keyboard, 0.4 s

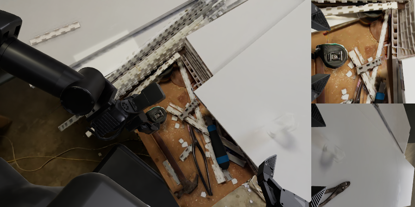R 335 631 -3, 44 57 69, 86 -4 -52, 103. L -17 837 165, 37 90 21, 50 0 -87, 83. Camera 943, 0 97 23, 100 0 0

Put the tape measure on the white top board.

L> d7 f8 s2
